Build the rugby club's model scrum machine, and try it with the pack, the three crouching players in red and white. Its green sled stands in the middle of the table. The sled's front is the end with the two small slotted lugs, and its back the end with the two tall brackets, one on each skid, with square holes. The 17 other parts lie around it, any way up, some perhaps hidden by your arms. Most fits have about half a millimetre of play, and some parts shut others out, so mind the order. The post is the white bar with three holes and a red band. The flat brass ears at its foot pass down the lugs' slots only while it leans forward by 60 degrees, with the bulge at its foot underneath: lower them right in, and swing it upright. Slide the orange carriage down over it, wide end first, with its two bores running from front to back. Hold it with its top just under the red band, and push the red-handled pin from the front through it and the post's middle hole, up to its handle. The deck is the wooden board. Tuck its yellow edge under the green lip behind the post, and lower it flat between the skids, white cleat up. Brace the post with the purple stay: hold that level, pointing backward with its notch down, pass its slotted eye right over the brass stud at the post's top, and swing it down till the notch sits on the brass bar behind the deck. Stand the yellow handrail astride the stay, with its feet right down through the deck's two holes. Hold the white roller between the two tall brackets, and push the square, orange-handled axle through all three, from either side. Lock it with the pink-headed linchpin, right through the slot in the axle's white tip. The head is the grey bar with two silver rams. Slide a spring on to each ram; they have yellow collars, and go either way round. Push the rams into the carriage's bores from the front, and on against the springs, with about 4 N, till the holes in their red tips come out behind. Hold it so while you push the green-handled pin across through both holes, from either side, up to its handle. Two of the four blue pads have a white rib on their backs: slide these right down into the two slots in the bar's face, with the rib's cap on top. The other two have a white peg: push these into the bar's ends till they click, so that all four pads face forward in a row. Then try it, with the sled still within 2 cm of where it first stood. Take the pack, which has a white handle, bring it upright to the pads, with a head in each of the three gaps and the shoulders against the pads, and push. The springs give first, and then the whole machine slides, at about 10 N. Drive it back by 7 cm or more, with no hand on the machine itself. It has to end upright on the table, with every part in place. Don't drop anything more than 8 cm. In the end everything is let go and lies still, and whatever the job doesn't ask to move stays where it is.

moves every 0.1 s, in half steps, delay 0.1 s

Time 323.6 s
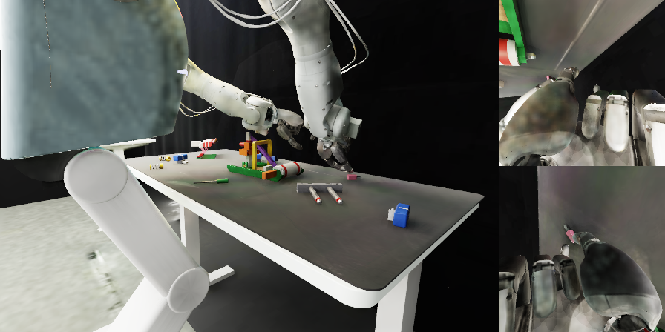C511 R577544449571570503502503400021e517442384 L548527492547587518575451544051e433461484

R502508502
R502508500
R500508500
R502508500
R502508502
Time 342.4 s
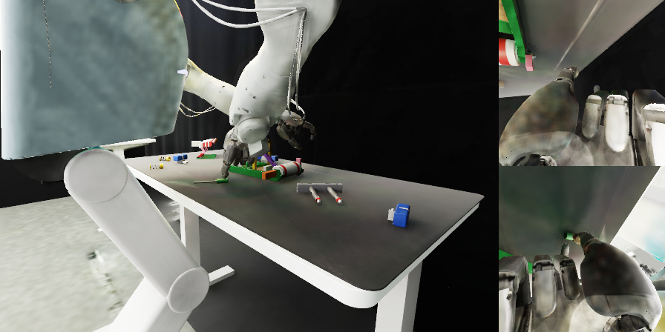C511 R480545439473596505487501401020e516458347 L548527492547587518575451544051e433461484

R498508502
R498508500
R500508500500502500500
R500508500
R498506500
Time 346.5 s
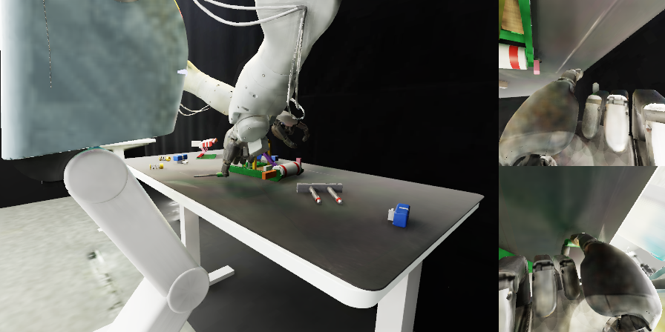C511 R481543438472596505486501401011e516457345 L542527494544588518574453548034e428460490

R518478492496506507492 L477500512
R516478493496506507492 L475502511498496502500e476510519
R511480494499504506492 L480502510e477512514
R513486495496506507492 L480502510499496504500
R516490493496510511492 L475500511499494504500
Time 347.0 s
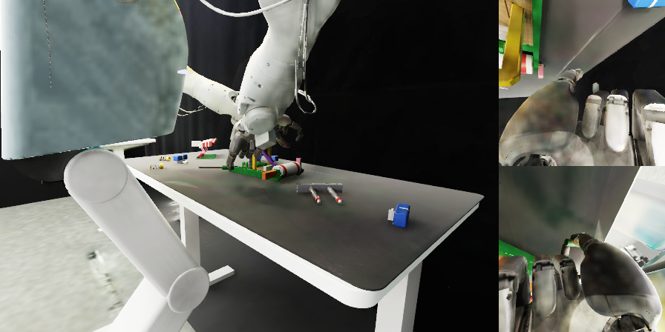C511 R485538437467594504481498402011e516454342 L537527496542589518574455550034e423460494

R516492491495510513492 L473500513499494504500
R516492491493510513492 L475502513
R518492493493510513492 L475500513500496502500e472510515
R520494492493512513492 L472500515497494504500e470512514
R518496492494512511492 L472502515497494504500
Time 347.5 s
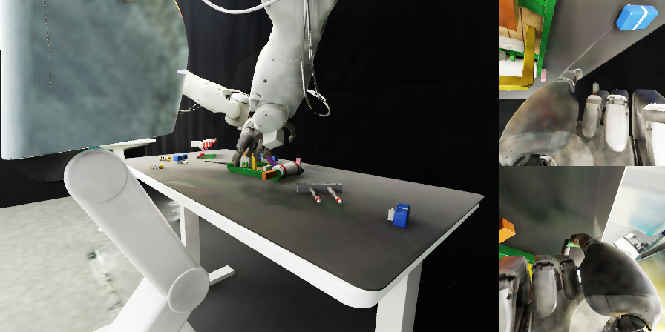C511 R489536435456590503473489404011e515453339 L530527498538590519573458553034e418460498

R518496492494512511492 L474500515
R518496492494512511492 L475502513499496504500
R518496492494512511492 L474502515499494504500
R518496492492512511492 L475500513499496504500e471512510
R519498490492512511492 L472500515497496504500e469516510
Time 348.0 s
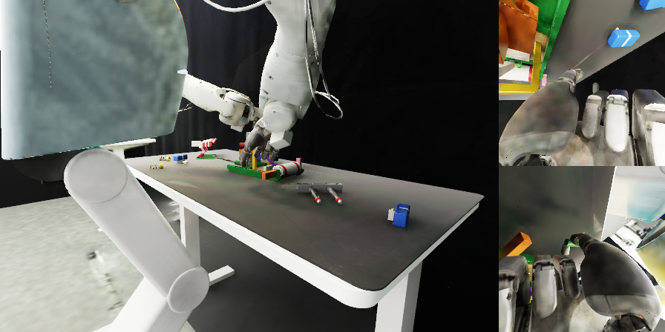C511 R494535432447585502463480409011e515452337 L523527501535592520572460557034e412461502

R518498492492514509492 L472504515497496504500
R518498492492514509492 L474500515500494502500
R520498490492514509492 L475500513500494502500
R518498492492514507492 L473504513497496504500
R518498492491514506492 L475502513499496504500
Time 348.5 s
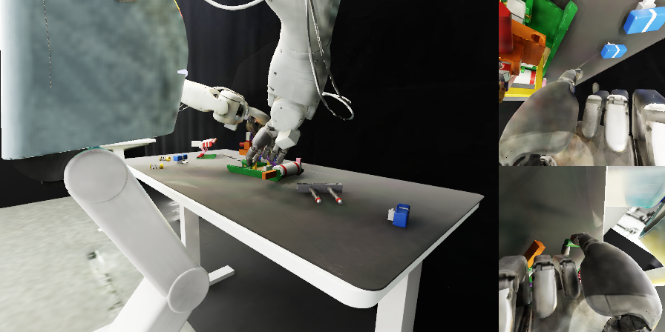C511 R499535430441581503455470416011e514452335 L516527505532593519571463560034e404465504

R520498490491514506492 L472502515499496504500
R520498492492514507492 L472502515497496504500
R518498492491514506492 L474500515497494504500
R518498492491514504492 L475500513499494504500e470522496
R520498492491516504492 L473502513
